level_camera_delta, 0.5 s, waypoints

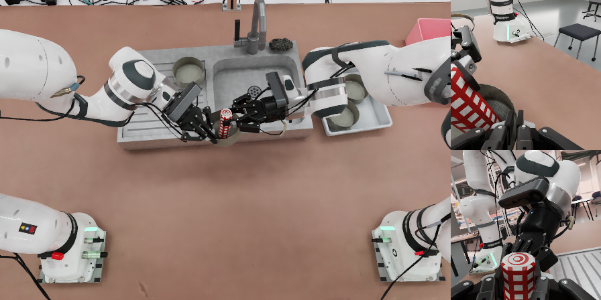R -7 798 412, -98 3 -19, -18 21 96, 38. L -41 847 364, 71 52 -47, -55 0 -83, 9. Camera 1037, -1 93 36, 100 1 0

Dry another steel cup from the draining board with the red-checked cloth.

R492509525502500497462 L501499500500500500491
